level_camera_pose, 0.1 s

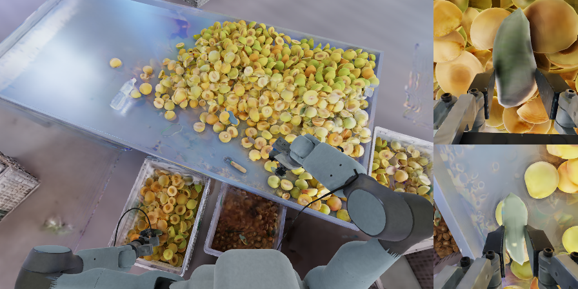R 242 1021 384, -9 99 10, 65 -2 76, 20. L -359 1338 176, 13 89 44, 13 43 -89, 39. Camera 1528, -2 89 46, 100 2 0
R560755346491599510565498576020 L410835294513589544513543411039

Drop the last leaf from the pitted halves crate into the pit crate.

R556756337490599511565498576000 L410827294514589544513543411000
